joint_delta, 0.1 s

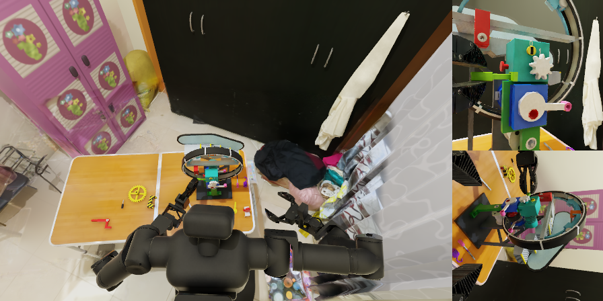R joints -32 -102 96 -115 -52 -50 13, 301 -275 328, 61 75 -26, 77 -63 1, 105. L joints 17 42 -31 -118 -65 15 14, 421 114 267, 90 -45 -2, -2 0 -100, 21. Camera -142 -42 1521, 52 -1 -85, 2 -100 2

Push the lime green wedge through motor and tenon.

L500500500500500500500508
